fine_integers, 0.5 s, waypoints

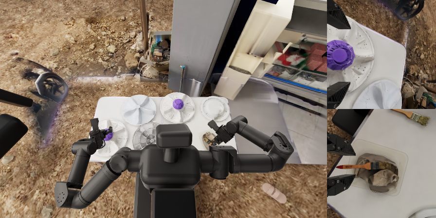R 234 -362 126, 0 0 -100, 59 -80 1, 44. L 300 482 169, 62 17 -77, 26 -96 0, 108. Camera -171 41 1383, 48 0 -88, 3 -100 2
23419,-36157,12592,29797,9800,54,4408,30037,48249,16854,-28420,-3787,-10361,10800

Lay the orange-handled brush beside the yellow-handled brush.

23545,-36259,9544,29861,9843,-59,3418,30052,48278,16866,-28413,-3793,-10369,10752
